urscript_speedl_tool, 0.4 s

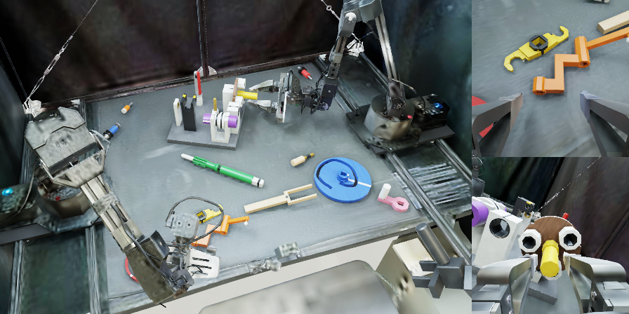R 47 772 954, -99 0 15, 13 -44 89, 32. L -97 824 456, 17 62 77, 98 -3 -19, 60. Camera 864, 0 74 67, 100 0 0

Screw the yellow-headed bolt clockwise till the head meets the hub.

speedl(in_tool([0.001, -0.002, -0.001, 0.00, 0.00, 0.00]), a=5) # right
rq_move(255) # right
speedl(in_tool([0.000, 0.000, 0.000, 0.00, 0.00, 0.00]), a=5) # left
rq_move(2) # left
